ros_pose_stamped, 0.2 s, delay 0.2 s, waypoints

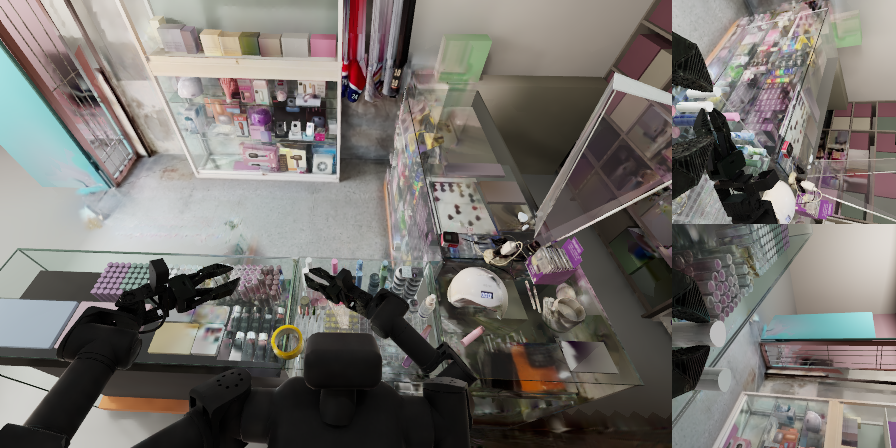R 493 125 100, 56 80 -21, 82 -57 -1, 20. L 337 302 346, 61 -71 -34, -76 -65 0, 39. Camera -108 -3 1114, 64 3 -77, 4 -100 0
right_pose: {position: {x: 0.4934, y: 0.1252, z: 0.0997}, orientation: {x: -0.690, y: -0.358, z: -0.556, w: 0.293}}
right_gripper: {position: 0.0198}
left_pose: {position: {x: 0.3365, y: 0.3025, z: 0.3460}, orientation: {x: 0.744, y: -0.343, z: 0.522, w: 0.238}}
left_gripper: {position: 0.0394}

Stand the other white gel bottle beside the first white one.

right_pose: {position: {x: 0.4936, y: 0.1245, z: 0.0957}, orientation: {x: -0.691, y: -0.357, z: -0.556, w: 0.294}}
right_gripper: {position: 0.0000}
left_pose: {position: {x: 0.3366, y: 0.3019, z: 0.3453}, orientation: {x: 0.744, y: -0.343, z: 0.523, w: 0.236}}
left_gripper: {position: 0.0399}
